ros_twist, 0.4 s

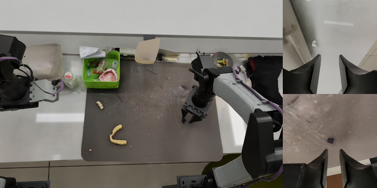R 235 -258 39, -5 -1 -100, -55 -83 3, 22. L 263 300 125, 2 -3 -100, -100 -8 -2, 35. Camera 0 0 853, 37 -11 -92, -4 -99 10

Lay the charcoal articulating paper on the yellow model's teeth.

right_twist: {linear: {x: -0.001, y: 0.000, z: -0.001}, angular: {x: 0.01, y: -0.01, z: 0.00}}
right_gripper: {position: 0.022}
left_twist: {linear: {x: 0.000, y: -0.001, z: 0.000}, angular: {x: 0.01, y: -0.01, z: 0.00}}
left_gripper: {position: 0.034}
